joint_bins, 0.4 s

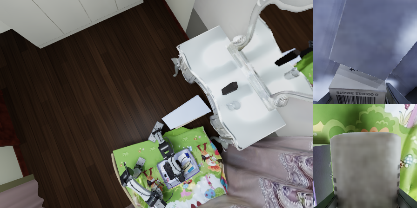R joints -12 74 70 -72 6 21, 243 -264 189, 21 -15 -97, -56 -83 1, 52. L joints -34 117 84 -63 -4 -11, 301 10 38, -5 12 -99, -39 -92 -9, 46. Camera 1 203 1585, -8 16 -98, 89 45 0

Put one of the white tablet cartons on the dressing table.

128 128 128 128 128 128 129 128 128 128 128 127 129 95
